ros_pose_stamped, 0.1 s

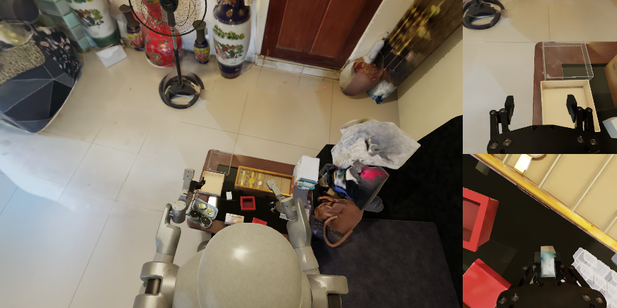R 377 -180 61, 28 14 -95, 44 -90 0, 16. L 461 237 177, 81 -11 -58, -14 -99 -1, 69. Camera 69 42 1350, 42 1 -91, 6 -100 1
right_pose: {position: {x: 0.3769, y: -0.1804, z: 0.0613}, orientation: {x: -0.961, y: -0.225, z: -0.154, w: 0.037}}
right_gripper: {position: 0.0158}
left_pose: {position: {x: 0.4605, y: 0.2370, z: 0.1775}, orientation: {x: 0.886, y: -0.062, z: 0.459, w: 0.029}}
left_gripper: {position: 0.0694}

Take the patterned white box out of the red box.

right_pose: {position: {x: 0.3745, y: -0.1810, z: 0.0548}, orientation: {x: -0.962, y: -0.219, z: -0.156, w: 0.037}}
right_gripper: {position: 0.0107}
